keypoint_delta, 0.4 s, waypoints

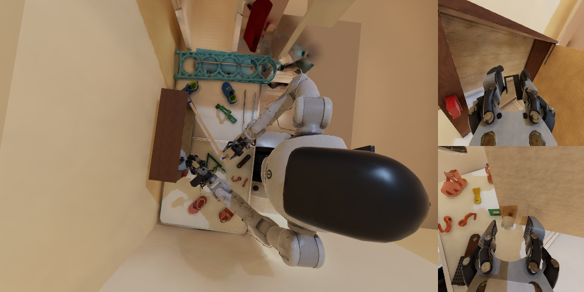R 51 1095 -12, -70 29 -66, -69 -1 73, 60. L -156 933 -33, -68 -19 71, 73 -23 64, 33. Camera 1189, 0 100 4, 100 0 0

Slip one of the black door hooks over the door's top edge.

R529443555488429494486430505 L523476469539420474561406513
